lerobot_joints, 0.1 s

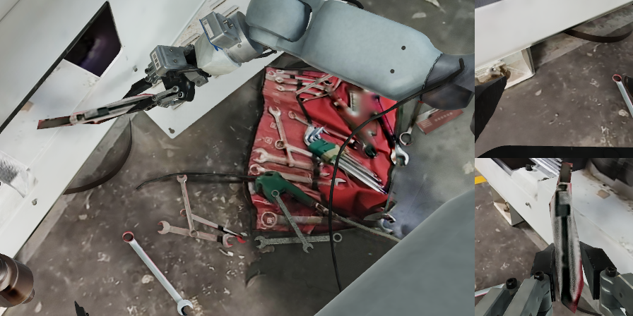R joints -20 48 -21 69 26 -1 -50, 615 -106 340, 35 78 -51, 94 -28 20, 23. L joints 91 -76 -28 -116 -11 31 2, 425 200 249, 81 -14 -57, -16 -99 2, 101. Camera 99 71 1202, 34 -27 -90, -62 -78 0
{"right_j1.pos": -19.6, "right_j2.pos": 48.1, "right_j3.pos": -20.7, "right_j4.pos": 69.1, "right_j5.pos": 26.3, "right_j6.pos": -1.1, "right_j7.pos": -50.5, "right_grip.pos": 23, "left_j1.pos": 91.4, "left_j2.pos": -76.0, "left_j3.pos": -27.8, "left_j4.pos": -116.5, "left_j5.pos": -10.9, "left_j6.pos": 30.6, "left_j7.pos": 1.5, "left_grip.pos": 100}

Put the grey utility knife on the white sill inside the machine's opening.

{"right_j1.pos": -17.9, "right_j2.pos": 49.5, "right_j3.pos": -21.4, "right_j4.pos": 66.7, "right_j5.pos": 25.3, "right_j6.pos": 0.2, "right_j7.pos": -52.1, "right_grip.pos": 0, "left_j1.pos": 91.4, "left_j2.pos": -76.0, "left_j3.pos": -27.8, "left_j4.pos": -116.5, "left_j5.pos": -10.9, "left_j6.pos": 30.6, "left_j7.pos": 1.5, "left_grip.pos": 100}
